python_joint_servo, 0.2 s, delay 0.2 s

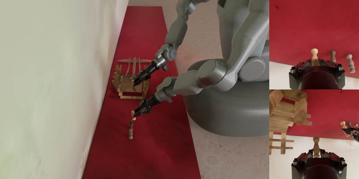R joints -16 50 -70 82 -106 -17 -22, 524 -67 153, 73 44 -53, -43 89 14, 20. L joints 25 -65 63 -68 86 22 45, 519 109 56, 72 2 -70, -19 97 -17, 20. Camera 485 1060 920, 2 -81 -58, -100 -3 0
right.servo_j([-0.284, 0.875, -1.217, 1.437, -1.852, -0.297, -0.383])
right.gripper.move(0.020)
left.servo_j([0.429, -1.135, 1.102, -1.192, 1.505, 0.389, 0.781])
left.gripper.move(0.020)

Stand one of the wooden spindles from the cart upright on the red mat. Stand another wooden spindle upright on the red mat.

right.servo_j([-0.289, 0.908, -1.272, 1.386, -2.012, -0.354, -0.440])
right.gripper.move(0.000)
left.servo_j([0.446, -1.207, 1.159, -1.092, 1.705, 0.379, 0.873])
left.gripper.move(0.000)
